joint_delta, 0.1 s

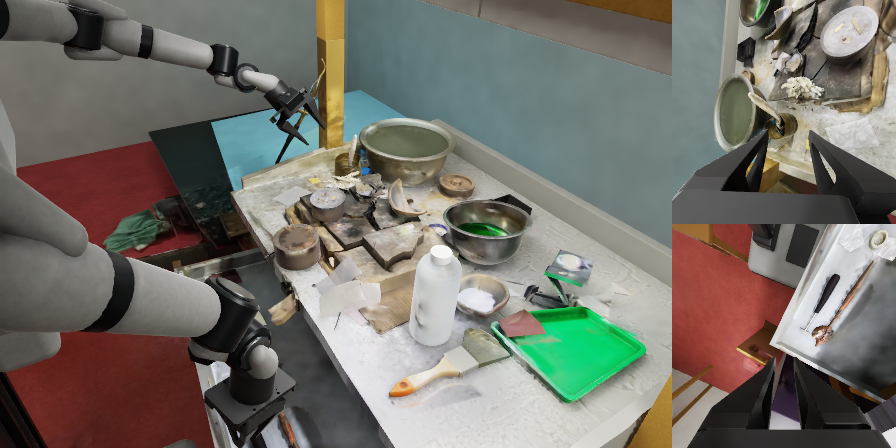R joints -69 81 -100 -110 -13 1 -54, 231 -333 215, -20 -1 -98, 92 34 -19, 22. L joints -64 43 -65 -60 15 -17 -38, 612 219 354, 48 -50 -72, -84 -5 -54, 50. Camera 149 -741 839, 39 72 -57, 88 -48 0

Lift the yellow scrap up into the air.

R500500500500500500500501 L473515466477431482513502
